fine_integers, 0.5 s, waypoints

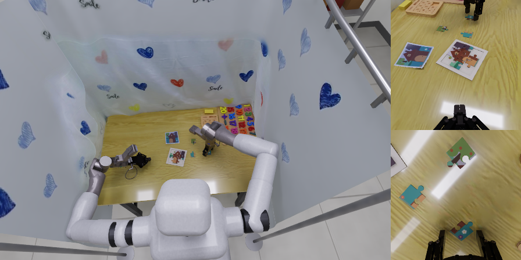R 466 -141 21, 1 1 -100, 67 -75 0, 51. L 433 215 64, 22 -81 -54, -97 -26 -1, 0. Camera -107 -37 1302, 50 -3 -87, -9 -100 -2
46635,-14064,2099,-29271,-11154,-254,5109,43297,21519,6410,18594,-14296,10165,0

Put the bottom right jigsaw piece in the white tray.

46592,-14177,1079,-29269,-11113,-250,5121,43296,21499,6394,18610,-14297,10169,0
